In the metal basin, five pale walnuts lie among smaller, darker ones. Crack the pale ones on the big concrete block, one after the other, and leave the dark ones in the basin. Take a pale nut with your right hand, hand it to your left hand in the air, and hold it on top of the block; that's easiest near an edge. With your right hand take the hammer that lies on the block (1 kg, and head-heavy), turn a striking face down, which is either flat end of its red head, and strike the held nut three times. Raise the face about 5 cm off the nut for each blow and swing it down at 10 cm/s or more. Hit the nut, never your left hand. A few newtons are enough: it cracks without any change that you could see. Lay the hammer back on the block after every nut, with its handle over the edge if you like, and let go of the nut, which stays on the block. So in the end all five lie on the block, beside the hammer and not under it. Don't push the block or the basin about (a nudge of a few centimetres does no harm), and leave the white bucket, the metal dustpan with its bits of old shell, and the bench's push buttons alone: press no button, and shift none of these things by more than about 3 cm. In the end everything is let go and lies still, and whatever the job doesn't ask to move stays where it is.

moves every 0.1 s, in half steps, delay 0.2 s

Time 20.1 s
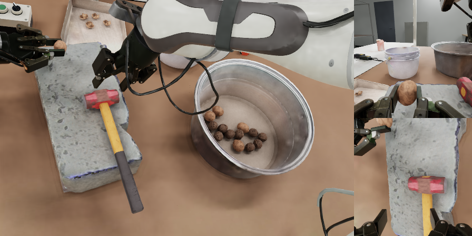C556 R501665363462592485585540535071e604560295 L469675398591515538538501408031e419582284

R510516510517504448500 L491520509496504502490
R508520513518504447500 L491520509496504502490
R502520518513504460500 L493518507498504503490
R494520523507504476500 L495516504498506503490
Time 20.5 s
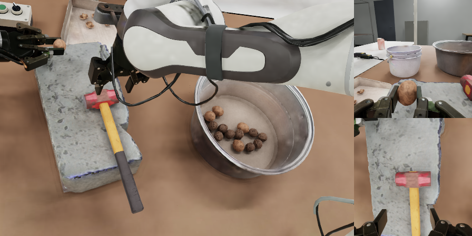C556 R504665361487599495591514538071e601560293 L468676400591516538538501408031e420584285

R494516525505504486500 L496514499498506503490
R499514529502504490500 L497512498
R500510524503504492500 L495510497
R498508520503504492500 L495510497
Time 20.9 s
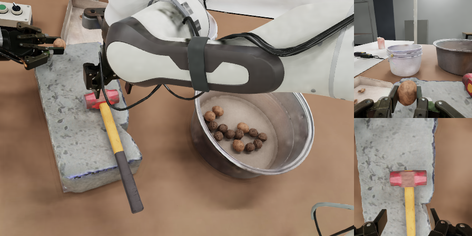C556 R504666361497600499592503538071e597562293 L468677401591517537538501407031e420585286

R494508515502504494500 L495508497
R493506510 L497506498
R494504505
hold
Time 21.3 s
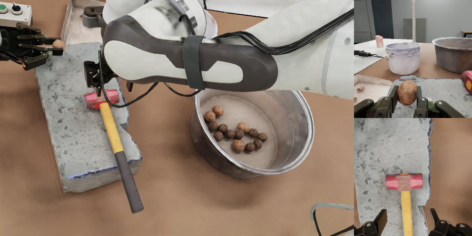C556 R504667363500600500593500537071e596563294 L467678401592518536536500407031e419585287

hold
R502496497
R504496498
R504496498
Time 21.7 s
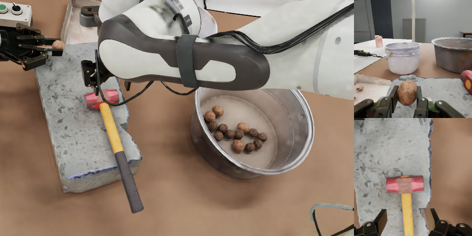C556 R503668364501600500593500536071e595564295 L467678400592518535536500407031e419585287

R505496496
R505498496
R503498495
R503498495
R505498496
R501516491 L498506496
R499534487500498500500 L494514491
R495558482500496500500 L491526484
R491576481500494503500 L489536480
R488564489 L490530483
R487566494 L489528488
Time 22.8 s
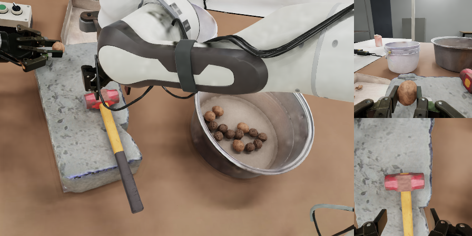C556 R504671362502600499593499537071e594564294 L467680400592519534535499406031e419586288

R487562498 L489524492
R487560501 L489522495505496496490
R487548501 L491514496505496496490
R487542501 L491512499505496496490
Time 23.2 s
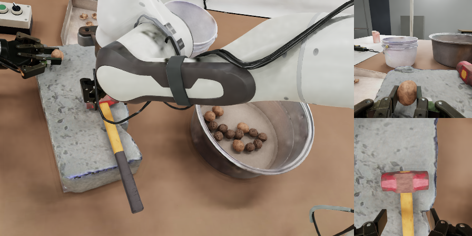C556 R504679360502600500592499538071e592566295 L466685398592520533534498406031e420588289

R489538502 L492510501507494497490
R489536502 L493508503507494497490
R489536502 L495510504507494497490
R489536502 L495514504507494497490
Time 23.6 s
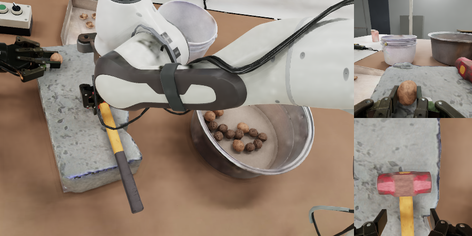C556 R504683360502600500592498538071e591567296 L466687397593520533534498406031e420589290

R489536502 L495516504507494497490
R489536502 L495520504506494499490
R490532500 L495520504506494499490
R490526500 L495520504504494501490
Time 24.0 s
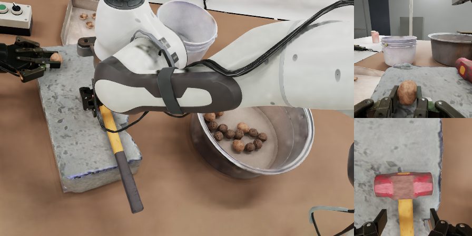C556 R504686360502600500592498538071e590568296 L466687397593518533534498406031e420590290

R490520500 L495520504506494502490
R489516502 L495520504506494502490
R489516502 L495520504506494502490
R492514501 L495520504504494501490
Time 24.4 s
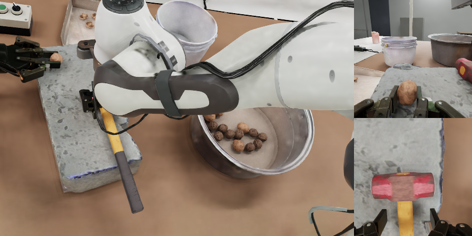C556 R503688360502600500592498538071e589569297 L466687397593518533534498406031e420590290

R494512501 L495520504503494502490
R499506502 L495520504
L495520504
L495520504
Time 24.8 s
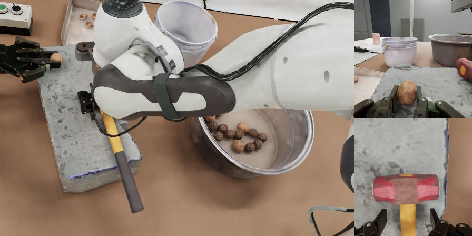C556 R502690360501600500592499539071e589569297 L466687397593517534534498406031e420590290

R497496498 L495520504
R498496496 L495520504
R498496496 L495520504
R498496496 L495520504
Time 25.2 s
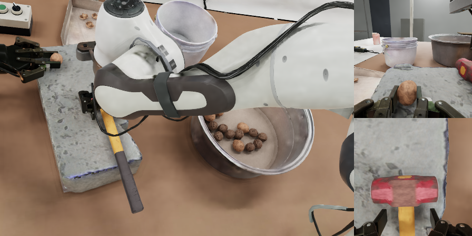C556 R502690361500600500592500539071e589569298 L466687397593517534534498406031e420590290

R500496497 L495520504
R498496499 L495520504
L495520504
L495520504
L493520503
L493520503
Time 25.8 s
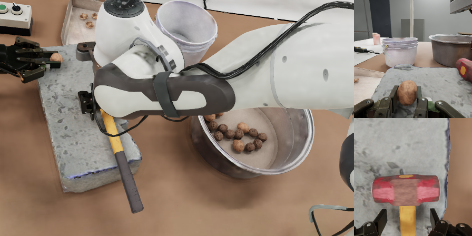C556 R502690360500600500592500539071e589569298 L466687397593517534535499406031e420590290

L493520503
R500498500500500500460 L493520503
R500498500500500500460 L493520503
R501500498500500500460 L493520503
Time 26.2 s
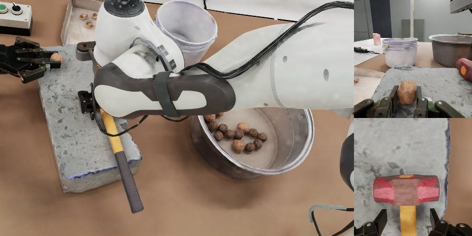C556 R502690360500600500592500539070e589569298 L466687397593516534535499406031e420590290

R501500498501500498460 L493520503
R501500498501500498464 L493520503
R501500498501500498473 L493520503
R503502500500500497476 L493520503
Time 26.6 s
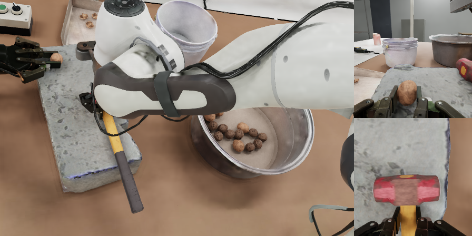C556 R502690360500600500592501539026e589569298 L466687397593516534535499406031e420590290

R503502500500500497476 L493520503
R500476503501500498476 L493520503
R497452505 L493520503
R488440511495502511490 L493520503
R476426520491502528490 L493520503
R464420531487504542490 L493520503
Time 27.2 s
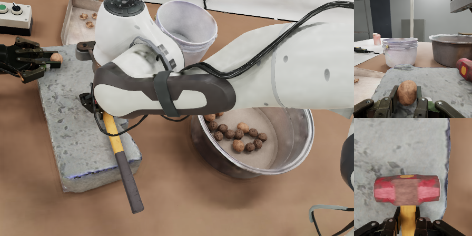C556 R502690360500600499592500539025e589569298 L466687397593516534535499406031e420590290

R460418540487504550490 L493520503
R459424542488504552490 L493520503
R459428537488504555490 L493520503
R458432532488506555490 L493520503
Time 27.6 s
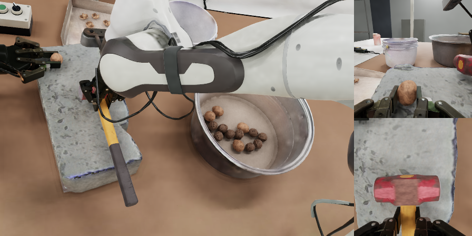C556 R497684363483598491591519537025e592568300 L466687397593516534535499406031e420590290

R457432531488506555490 L493520503
R457430531488506552490 L493520503
R454428534488508552490 L493520503
R452428537488508552490 L493520503
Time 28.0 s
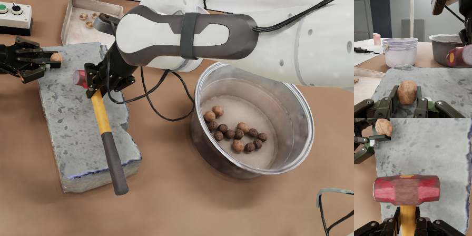C556 R492680367458589482583546532025e596568305 L466687397593516534535499406031e420590290

R450432540487508554490 L493520503
R447436544487508554490 L493520503
R445436544485506556490 L493520503
R441432546483506556490 L493520503
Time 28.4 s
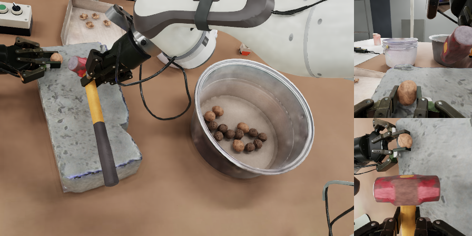C556 R487674371437574478570567526025e600569309 L466687397593516534535499406031e420590290

R437426549482506558490 L493520503
R437424551482506558490 L493520503
R436420553483506559490 L493520503
R438420554482506561490 L493520503
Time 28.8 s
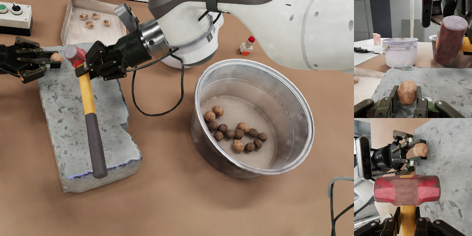C556 R483671374420555475552583518025e602572316 L466687397593516534535499406031e420590290

R438418554482506561490 L493520503
R439418552481506562490 L493520503
R442420552482506558490 L493520503
R452428544486504549490 L493520503
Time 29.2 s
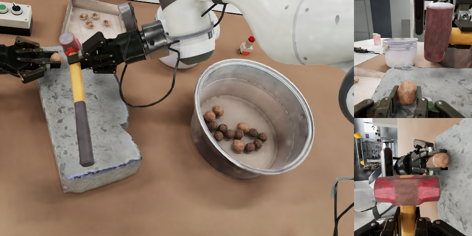C556 R476666378409532473530595510025e603579324 L466687397593516534535499406031e420590290

R455434537489504536490 L493520503
R458438529491504528490 L493520503
R460438523494504523490 L493520503
R460438519493502520490 L493520503
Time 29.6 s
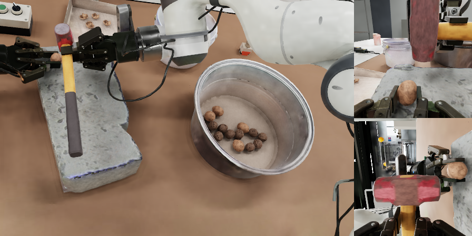C556 R471664382405515473514599504025e603586330 L466687397593516534535499406031e420590290

R463442518495502518490 L493520503
R463444518495502518490 L493520503
R463448518495502518490 L493520503
R467450516494502515490 L493520503
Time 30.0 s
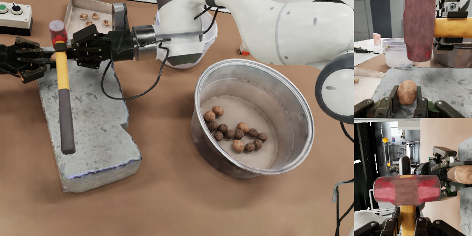C556 R468663382404511473511599503025e602589331 L466687397593516534535499406031e420590290

R473450518494502515490 L493520503
R477450518495504514490 L493520503
R482448519495504514490 L493520503
R483448517495504514490 L493520503
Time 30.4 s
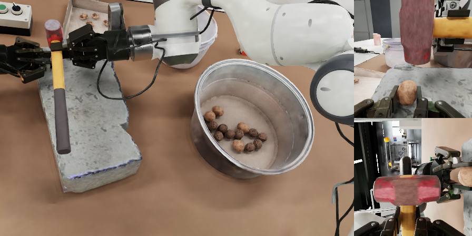C556 R466663382404510472510600503025e601590332 L466687397592516534535499406031e420590290

R483448517495504514490 L493520503
R487456515496502512490 L493520503
R493470510497500508490 L493520503
R500486507 L493520503
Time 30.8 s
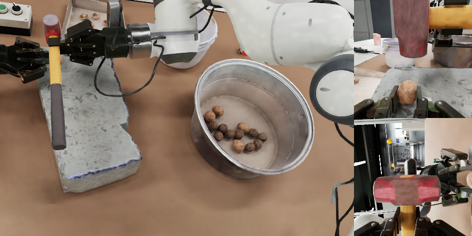C556 R464659383404507474507600502025e601590332 L466687397592516534535499406031e420590290

R504498505 L493520503
R504504501 L493520503
R501504498 L493520503
R499502494 L493520503
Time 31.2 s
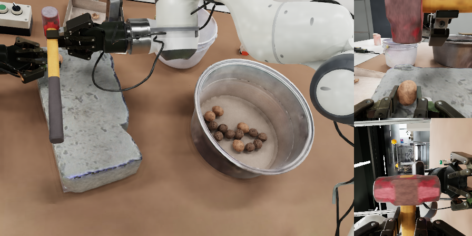C556 R463656385404504474503600501025e601591332 L466687397592516534535499406031e420590290

R498498496 L493520503
R498498496 L493520503
L493520503
L493520503
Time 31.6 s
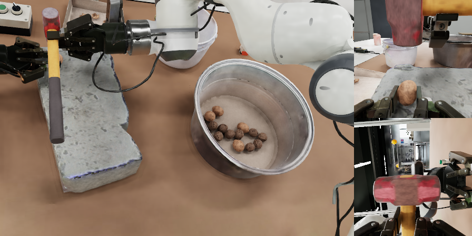C556 R463656384404503474503600501025e601591333 L466687397592516534535499406031e420590290

L493520503
L493520503
R504532498 L493520503
R507560497 L493520503
R510590497 L493520503
R512610496 L493520503
R521614498 L493520503
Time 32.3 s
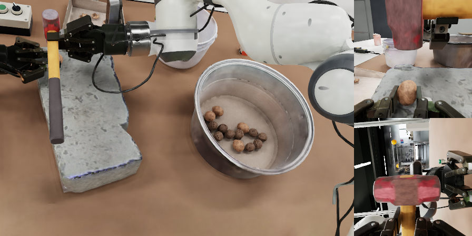C556 R464659384404503474504600499025e601593333 L466687397592516534535499406031e420590290

R527610499506498502490 L493520503
R514530500507498505490 L493520503
R500470503 L493520503
R493438503505502496490 L492520501
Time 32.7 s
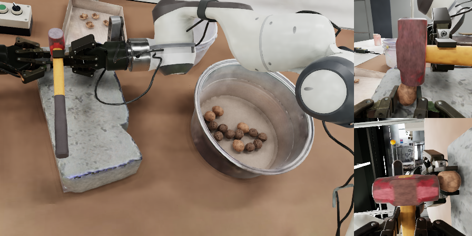C556 R466671384404502473502600498025e601598336 L466687397592516535535499406031e420590290

R488410499503500495490 L492520501
R489412495503500495490 L492520501
R494430491505500493490 L492520501
R500496490503500492490 L492520501
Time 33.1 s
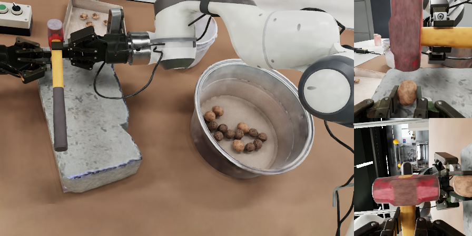C556 R465663385404500473501600499025e601597336 L466687397592516535535499406030e420590290

R505556489503500492490 L492520501
R510602485500500493490 L492520501
R512624486502500494490 L492520501
R522628489503500495490 L492520501
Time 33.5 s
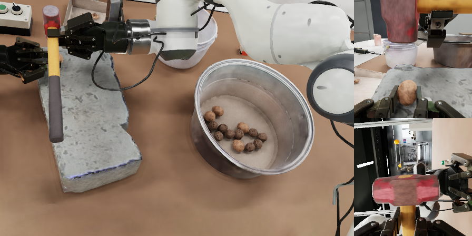C556 R463657385404501474501600499025e601594334 L466687397592516535535500406030e420590290

R530620492507500497490 L492520501
R516536494507498497490 L492520501
R502468497505500496490 L492520501
R495436497505500493490 L492520501
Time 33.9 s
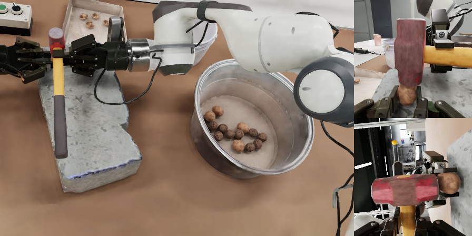C556 R466671384404501474501600498025e601599337 L466687397592516535535500407030e420590290

R489406495505500493490 L492520501
R490410493505500493490 L492520501
R495432489505500493490 L492520501
R502498487503500492490 L492520501
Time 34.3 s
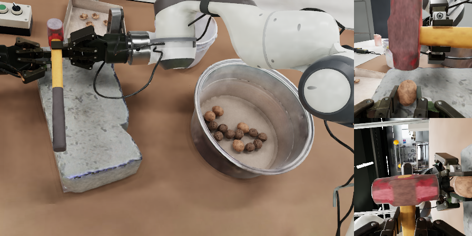C556 R464663386403500474500600499025e601597336 L466687397592516535536500407030e420590290

R506560485501500491490 L492520501
R511604484500500493490 L492520501
R513624485502498494490 L492520501
R522626489505498496490 L492520501
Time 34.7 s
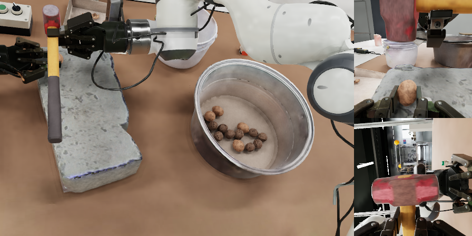C556 R463657386403501474501600499025e602594334 L466687397592516535536500407030e420590290

R530618492507498497490 L492520501
R516536494506498499490 L492520501
R502466497507498497490 L493518500
R502440497505500493490 L493518500
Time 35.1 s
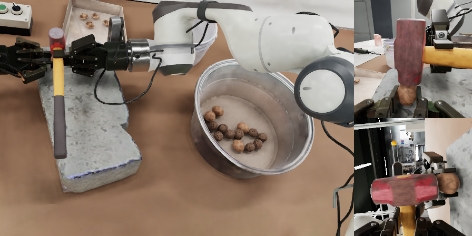C556 R466672384403501474502600498025e601599337 L466687397592516535536500407030e420590290

R504418498505498493490 L493518500
R518426485507498483490 L493518500
R534446472509498472490 L493518500
R549484458514496459490 L493518500
